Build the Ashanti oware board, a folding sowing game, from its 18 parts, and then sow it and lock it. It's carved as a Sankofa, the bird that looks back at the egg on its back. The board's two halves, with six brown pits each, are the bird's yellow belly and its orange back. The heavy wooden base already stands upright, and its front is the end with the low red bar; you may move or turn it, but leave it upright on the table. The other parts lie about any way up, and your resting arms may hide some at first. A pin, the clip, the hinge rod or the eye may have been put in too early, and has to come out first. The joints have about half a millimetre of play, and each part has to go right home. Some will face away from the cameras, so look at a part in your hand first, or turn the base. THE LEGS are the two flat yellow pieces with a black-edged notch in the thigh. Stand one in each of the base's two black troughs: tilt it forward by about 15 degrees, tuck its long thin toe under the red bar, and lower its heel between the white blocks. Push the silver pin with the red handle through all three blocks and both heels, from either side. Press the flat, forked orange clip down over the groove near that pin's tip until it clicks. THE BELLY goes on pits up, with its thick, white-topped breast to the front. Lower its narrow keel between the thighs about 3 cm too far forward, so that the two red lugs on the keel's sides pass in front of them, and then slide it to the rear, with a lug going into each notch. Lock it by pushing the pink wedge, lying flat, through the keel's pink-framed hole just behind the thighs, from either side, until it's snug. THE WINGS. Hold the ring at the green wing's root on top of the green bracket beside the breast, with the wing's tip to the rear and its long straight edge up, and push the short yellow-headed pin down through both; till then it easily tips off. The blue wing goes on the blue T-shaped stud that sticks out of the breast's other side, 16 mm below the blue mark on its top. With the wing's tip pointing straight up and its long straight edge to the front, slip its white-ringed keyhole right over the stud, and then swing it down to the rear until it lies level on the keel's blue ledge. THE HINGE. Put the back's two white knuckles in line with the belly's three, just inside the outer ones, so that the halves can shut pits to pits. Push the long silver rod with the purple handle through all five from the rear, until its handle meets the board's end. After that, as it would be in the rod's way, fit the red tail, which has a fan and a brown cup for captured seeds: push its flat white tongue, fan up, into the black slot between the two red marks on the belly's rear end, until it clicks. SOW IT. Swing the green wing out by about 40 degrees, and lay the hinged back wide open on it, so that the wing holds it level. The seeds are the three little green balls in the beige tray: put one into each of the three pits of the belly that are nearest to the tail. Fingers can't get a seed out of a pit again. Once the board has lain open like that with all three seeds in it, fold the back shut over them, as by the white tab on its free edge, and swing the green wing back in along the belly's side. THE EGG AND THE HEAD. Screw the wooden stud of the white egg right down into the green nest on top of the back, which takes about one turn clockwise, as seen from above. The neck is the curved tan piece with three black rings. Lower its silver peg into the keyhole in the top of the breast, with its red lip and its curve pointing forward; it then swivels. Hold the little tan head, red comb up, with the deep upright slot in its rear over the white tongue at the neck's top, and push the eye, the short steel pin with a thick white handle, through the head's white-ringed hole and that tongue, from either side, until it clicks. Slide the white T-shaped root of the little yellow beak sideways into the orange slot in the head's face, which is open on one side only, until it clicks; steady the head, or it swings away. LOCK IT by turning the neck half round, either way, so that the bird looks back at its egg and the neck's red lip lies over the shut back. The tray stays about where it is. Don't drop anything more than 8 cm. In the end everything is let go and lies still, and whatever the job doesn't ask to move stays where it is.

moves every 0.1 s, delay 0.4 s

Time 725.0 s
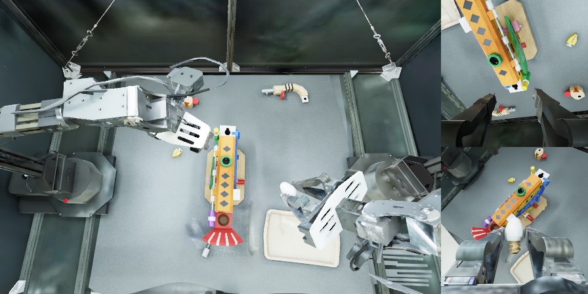C571 R531629277447576538574521563025 L486640301532594511411526537042

R487498533515503503490 L503495500491489499500
R486498535516503502490 L503494500491489499500
R485498537518503502490 L503494500490487499500
R487499532516502502490 L502494499491489499500
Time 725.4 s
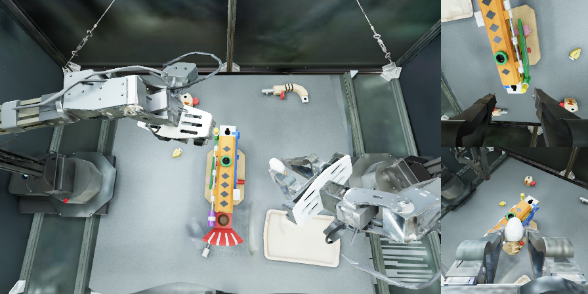C571 R526629288446567551576513563025 L487638301533594506407531521042

R486501533515502502490 L502494499491490499500
R484503536517501501490 L503494499490489499500
R485504535516501500490 L503494500491489499500
R485508535515500500490 L502494501490489500500
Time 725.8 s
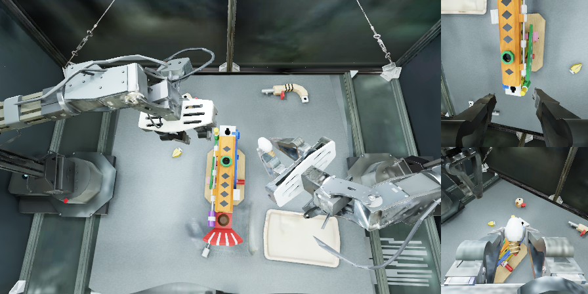C571 R521630299447555564578503562025 L489636302534594501406534503042

R484511534514499499490 L503494500490488500500
R484512532513499498490 L502494500490489500500
R486516532511499498490 L503494501489488500500
R487519532509498498490 L504492501488486500500
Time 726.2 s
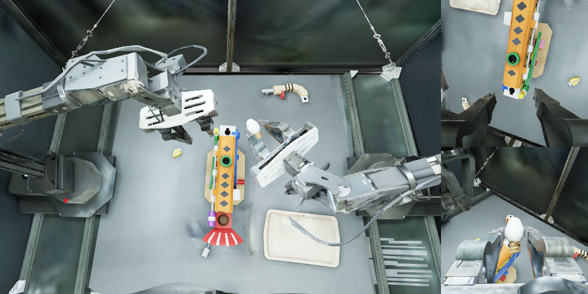C571 R516633311448543573579492561025 L490634302536593495407535487042

R492515524506498498490 L503494501490489500500
R494515522504499498490 L503493501490489500500
R494517521503499498490 L504493502487486500500
R495517520502499498490 L504492503485484501500
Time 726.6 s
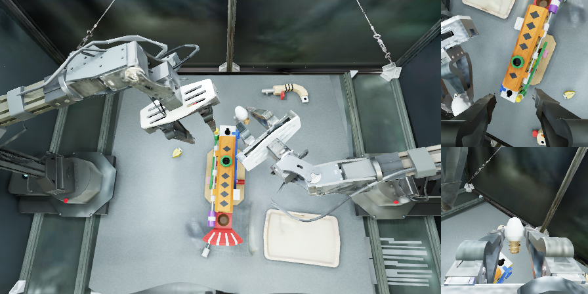C571 R511640322447536577578483561025 L492632303537592490411532467042

R497515519501499498490 L504492503485484501500
R499510514 L505492503484484501500
R500506511 L505492504484484502500
R500502506 L505492505484484502500
